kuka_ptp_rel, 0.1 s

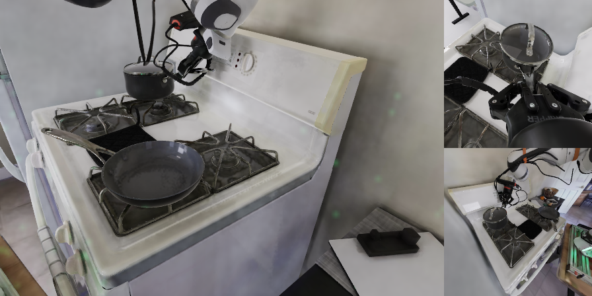R joints -17 42 28 -77 22 111 69, 700 190 145, -12 63 -77, 96 28 7, 21. Camera 76 -465 423, 68 52 -52, 63 -78 4

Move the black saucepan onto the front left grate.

PTP_REL {A1 0.08, A2 0.10, A3 -0.03, A4 0.14, A5 -0.01, A6 -0.01, A7 0.03}
GRIP(0.0)
